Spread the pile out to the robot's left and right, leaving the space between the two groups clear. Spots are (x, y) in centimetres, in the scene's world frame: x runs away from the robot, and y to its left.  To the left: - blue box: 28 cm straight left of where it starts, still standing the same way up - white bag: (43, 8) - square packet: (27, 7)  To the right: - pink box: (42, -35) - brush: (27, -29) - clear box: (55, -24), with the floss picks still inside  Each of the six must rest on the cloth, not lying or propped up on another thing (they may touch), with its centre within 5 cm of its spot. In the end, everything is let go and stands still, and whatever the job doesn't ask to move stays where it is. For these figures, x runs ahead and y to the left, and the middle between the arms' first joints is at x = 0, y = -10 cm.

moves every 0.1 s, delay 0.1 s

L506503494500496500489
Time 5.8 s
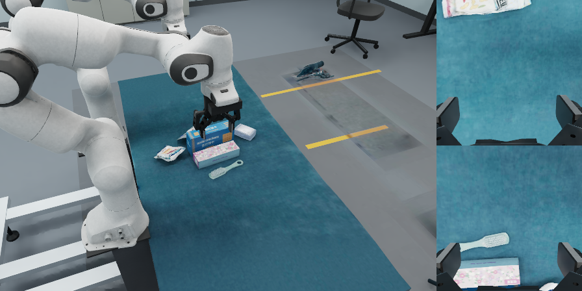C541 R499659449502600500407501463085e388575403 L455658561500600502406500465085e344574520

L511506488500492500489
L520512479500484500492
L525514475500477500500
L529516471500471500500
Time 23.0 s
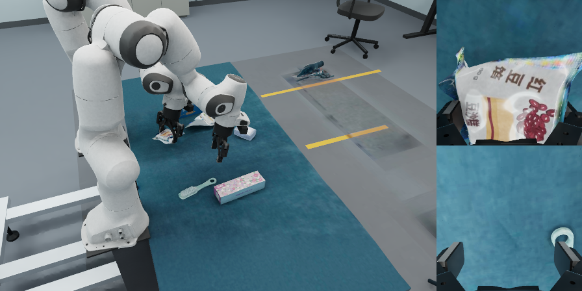C541 R501714491481598493516496401079e447573437 L444720524477597488571508430071e386568523

R527493547500521494500 L499504545500514500490
R527493548500521494500 L500504531500511500490
R528492548499521494500 L501503521500508500490
R529492546499521494500 L501501508500504500490
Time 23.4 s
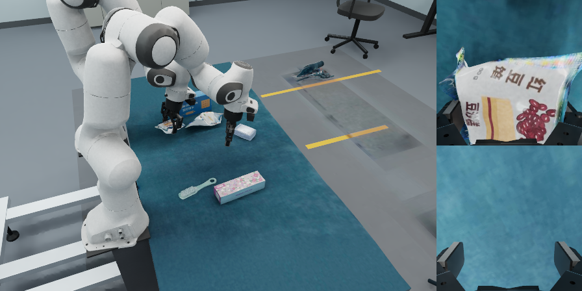C541 R513710510489599498483496401079e452578445 L444722538475597492558508419071e389568528

R529493547499520495500 L501500503
R526493545500518495500
R527493543499516495500
R522494536499513496500
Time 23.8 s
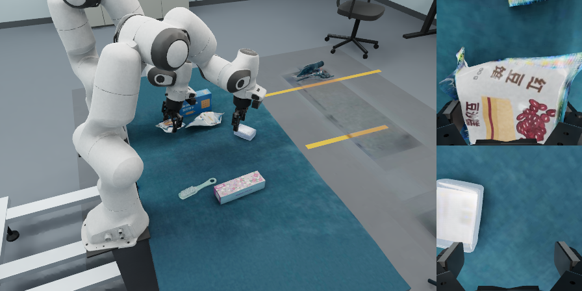C541 R525707529497600500456499410079e457584453 L444721539475597493557509419071e390568528

R518496531499512497500
R512497520500508498500
R508498514499505499500
R503499507
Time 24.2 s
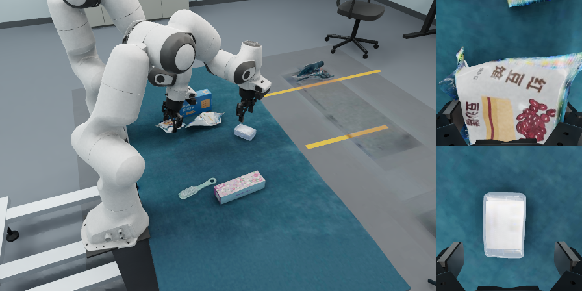C541 R531705539500600500445500416079e459589459 L444721539475597493557508418071e390568528

R501500503
hold
hold
R498500501
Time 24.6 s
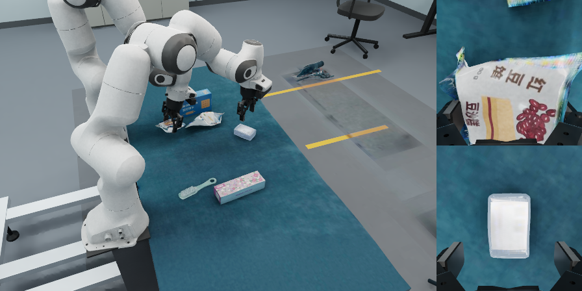C541 R531705539500600499445499417079e460590460 L444721539475597493557508418071e390568528

R498500501
hold
hold
hold
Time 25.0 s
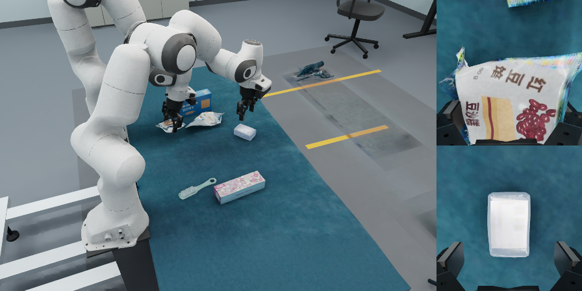C541 R531705539500600499445499417079e460591460 L444722539475597493557508418071e392568530

hold
R499513501 L500509500
R499525501 L500517500
R499540502501499500500 L500519501
R500543502 L500514502
R500536502 L501505502501500500514
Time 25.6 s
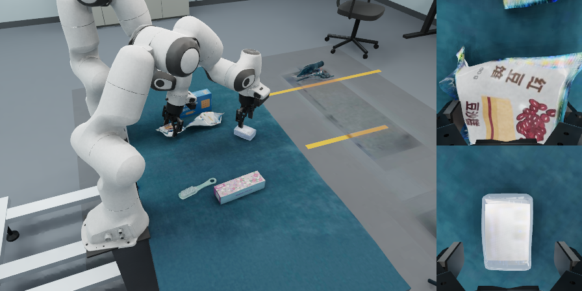C541 R530719539500600499445499416079e462595463 L444728539475597492557508418071e397569535

R501529502 L500503500501500500514
R501519502 L500499500500500500514
R501514502 L500498500500500500509
R501506502500500500460 L504484501
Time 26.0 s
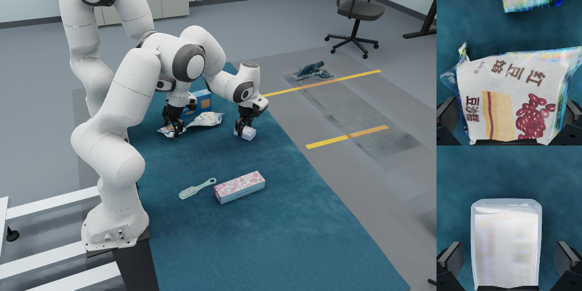C541 R530729539500600499445500416079e465600466 L444729539475597492557508418085e396569534

R501500502500500500460 L507471502
R500498501500500500460 L509450502
R499498500500500500460 L508441501
R499487500500500500460 L504442501
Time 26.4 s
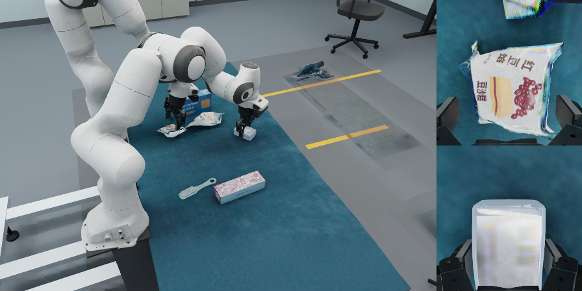C541 R530729540500600500445500416050e465599465 L448711540476597493557509418085e383568524

R500475500500500500460 L500450500
R504473478500500500460 L498468499
R508480457499500500460 L499477499
R512497439 L499491499
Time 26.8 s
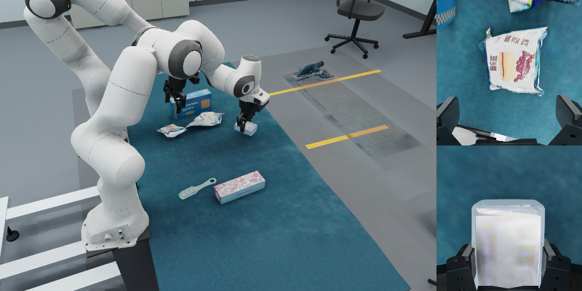C541 R532719531500600499445499417050e463594460 L449695540476597493557509418085e369569514

R513502441 L498497500
R510505444
R511504444
R509503453
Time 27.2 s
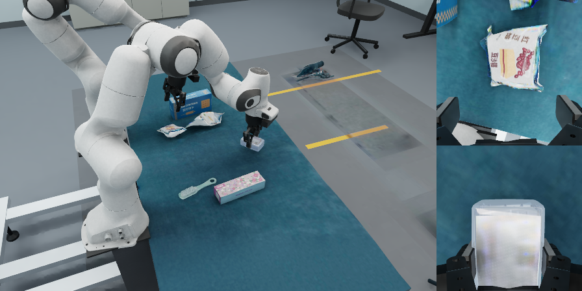C541 R537721506500600499445499417050e463587451 L448694540475597493557508418085e367569514

R508502461
R504501475
R503501483
R502500493
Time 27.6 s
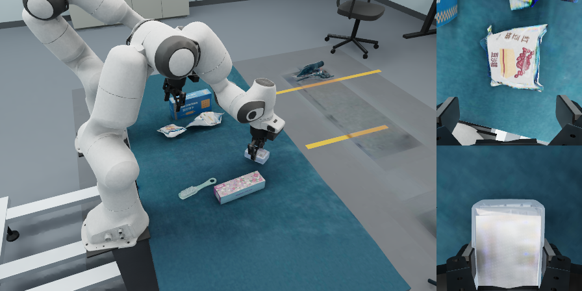C541 R540722493500600499445499417050e464584445 L448694540475597493557508418085e367569514

R501500499
hold
hold
hold
hold
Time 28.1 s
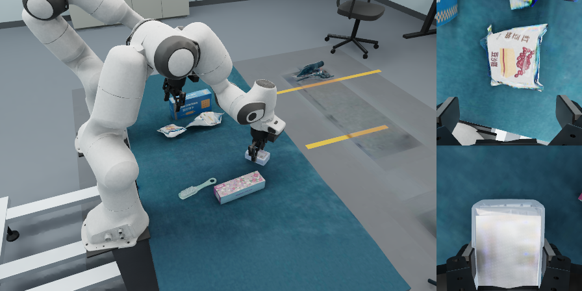C541 R540722492500600499445500416050e464585445 L448694540475597493557508418085e367569513

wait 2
R500509501
R500517501
R501520501
R501514501
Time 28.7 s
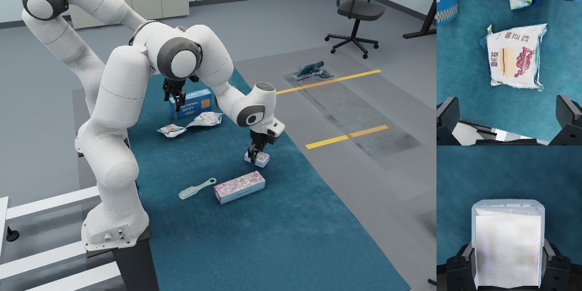C541 R540727492500600499445499416050e466586446 L448694540475597493557508418085e367569513

R501505501501500500530
R501502501501500500530
R501501500500500500530
R500499499500500500522
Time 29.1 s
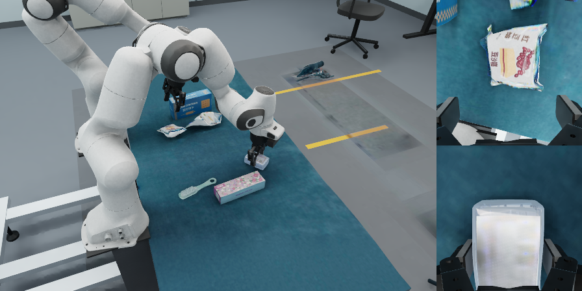C541 R540728493500600500445500416066e466587447 L448694540475597493557508418085e367569513

R500487500500500500514
R500475499500500500505
R499458499
R498451498
